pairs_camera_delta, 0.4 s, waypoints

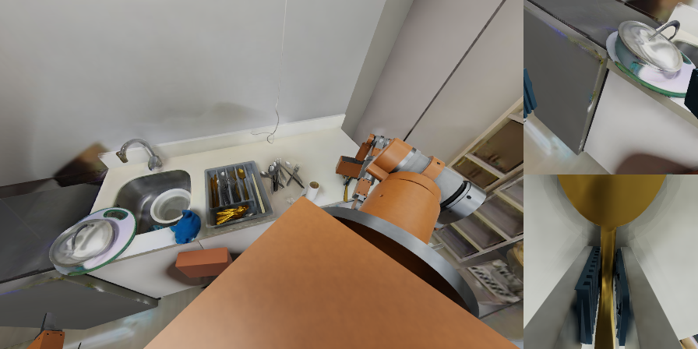R 462 45 971, 0 68 73, 95 22 -20, 9. L -596 420 461, -65 -24 72, 61 -73 30, 88. Base. Head -45 48. Camera 765, -1 -67 -74

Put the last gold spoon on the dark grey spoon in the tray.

R: position x=-9 y=-75 z=-85 rotation rx=-0.3 ry=-0.6 rz=-0.9 grip=-9 | L: position x=+0 y=+0 z=+0 rotation rx=-0.1 ry=+0.0 rz=+0.0 | base forward=+0 left=+0 turn_left=+0.0 | head pan=+0.1 tilt=-0.1
